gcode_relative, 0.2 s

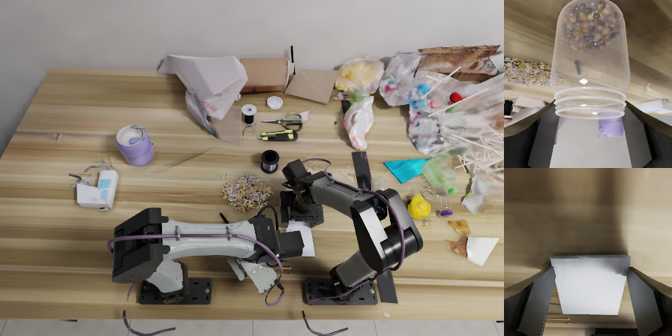R 209 -133 15, 15 -1 -99, 0 -100 1, 76. L 119 63 109, 28 19 -94, -58 82 -1, 66. Camera -165 36 926, 54 -2 -84, 0 -100 2

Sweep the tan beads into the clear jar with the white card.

T1 G91 G1 X0.0 Y0.4 Z-0.1 A0.1 B0.0 C0.0 S87.0
T2 G91 G1 X0.0 Y0.0 Z0.0 A0.0 B0.0 C0.0 S86.8
